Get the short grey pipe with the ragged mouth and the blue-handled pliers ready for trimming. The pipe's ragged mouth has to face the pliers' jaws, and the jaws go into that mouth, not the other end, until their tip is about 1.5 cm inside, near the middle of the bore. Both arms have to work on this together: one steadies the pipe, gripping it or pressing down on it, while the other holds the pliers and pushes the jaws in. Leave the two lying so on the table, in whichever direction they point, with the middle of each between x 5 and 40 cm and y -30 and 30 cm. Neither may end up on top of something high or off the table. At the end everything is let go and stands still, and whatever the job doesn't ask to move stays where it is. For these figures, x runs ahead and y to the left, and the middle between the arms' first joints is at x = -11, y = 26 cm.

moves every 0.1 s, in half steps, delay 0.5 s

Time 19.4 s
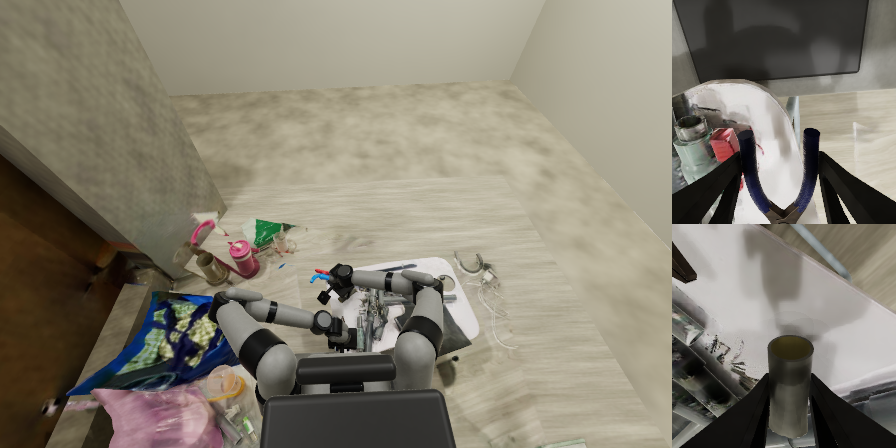C552 R506775371522596486439525575028e566688336 L502775322499600500400499504054e424677321

R490502510502536499490
R490504507502538499490
R492510503500538500490
R492512503498538501490
R495512504498538501490e485510503
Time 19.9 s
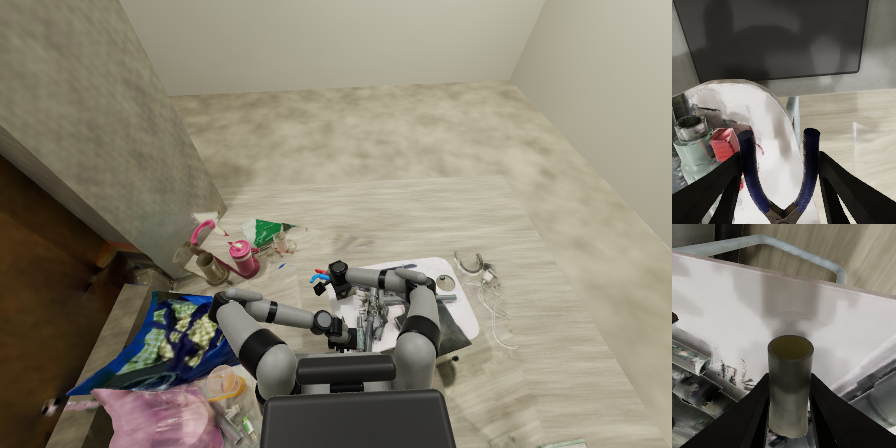C552 R505775372517596477468527591028e561689338 L502775322499600500400499504054e424677321

R495512504500538500490e487512502
R495508506502538499490
R493508507501538502490
R496514501498538501490
R498516501498538501490
